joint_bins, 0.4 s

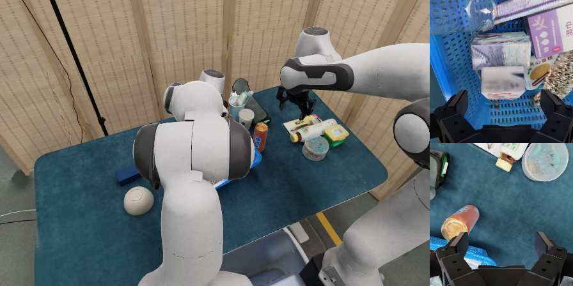R joints 12 -5 -14 -129 -1 124 13, 506 -266 267, 0 0 -100, -86 -51 0, 75. L joints -19 21 0 -112 15 125 6, 562 97 145, -5 25 -97, -98 -18 1, 80. Camera -138 252 1035, 60 -20 -77, -32 -95 0

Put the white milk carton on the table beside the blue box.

128 128 128 128 128 128 128 224 131 133 131 116 130 150 126 239
